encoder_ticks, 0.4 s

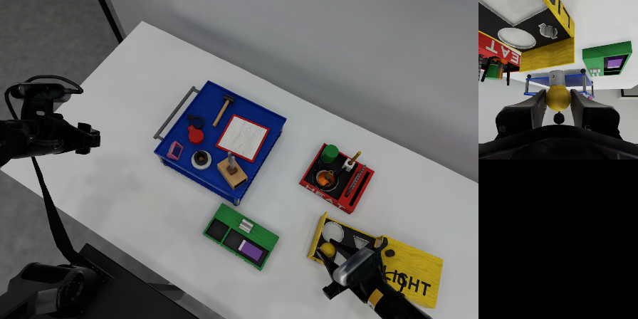R joints -5 117 -43 -81 -52 25, 345 -128 122, 35 78 -53, -92 39 -2, 31. L joints 22 63 -53 -1 54 1, 250 411 301, 48 18 -86, -39 92 -2, 47. Camera 167 1 835, 34 20 -92, 52 -86 0
1989,3379,1564,1126,1455,2329,31,2300,2761,1441,2041,2663,2055,47

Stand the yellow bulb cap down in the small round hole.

1962,3477,1529,1140,1411,2273,0,2300,2761,1441,2041,2663,2055,47
